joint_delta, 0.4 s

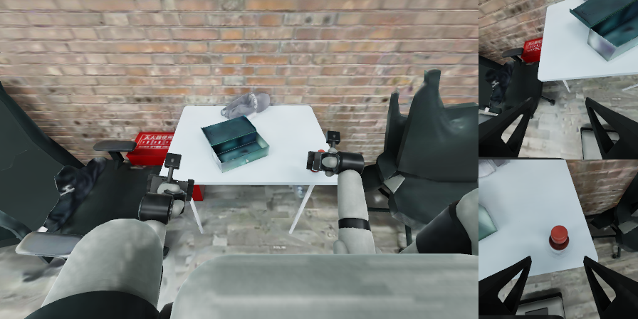R joints 9 0 8 -115 -2 62 0, 577 -260 101, 69 -12 -71, -17 -99 0, 89. L joints 32 24 10 -146 2 60 -2, 457 286 129, 75 16 -64, 0 -97 -24, 89. Torso joints 680. Base. Camera 65 63 661, 69 0 -73, 0 -100 0

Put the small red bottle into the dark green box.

R497498500510499493500500 L500500500500500500500501 B500500500
